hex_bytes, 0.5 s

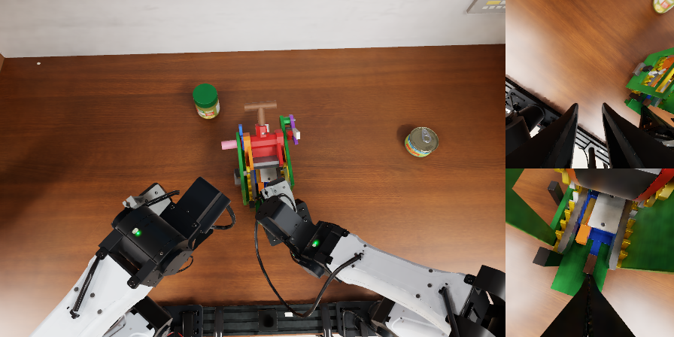R 51 731 174, -22 82 53, 92 -1 40, 0. L -140 602 103, -15 95 27, 75 -7 66, 31. Camera 785, -1 93 36, 100 1 0

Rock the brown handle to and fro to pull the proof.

87F82C60E806815788FFF800800800800800800A23
